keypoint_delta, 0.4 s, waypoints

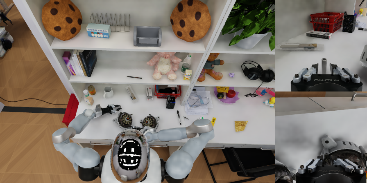R -38 1316 544, -46 70 54, -86 -50 -9, 19. L -150 1336 744, 84 34 43, 46 1 -89, 30. Camera 1368, 1 82 57, 100 -1 0

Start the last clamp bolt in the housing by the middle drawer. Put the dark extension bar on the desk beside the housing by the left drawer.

R516438504514516486503520480 L475475488502501496497501504
